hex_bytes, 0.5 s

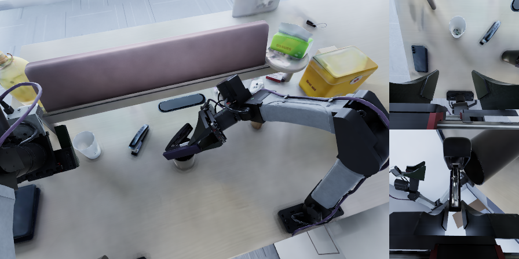R 0 570 296, -85 39 -36, 50 82 -27, 31. L -345 506 211, -18 81 55, 95 1 30, 87. Camera 747, 0 85 52, 100 0 0

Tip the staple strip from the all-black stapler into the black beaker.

7ED7B87EF91F7FBAD2FFF7198339C381695D7D6000
